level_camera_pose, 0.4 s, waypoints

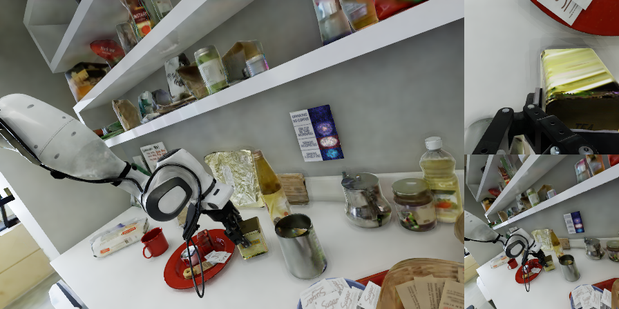R -120 413 604, 26 96 12, -1 -13 99, 70. Camera 477, -10 25 96, 93 37 0
R470603401526596512499487599070

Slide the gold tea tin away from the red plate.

R467593391526596512499488599030
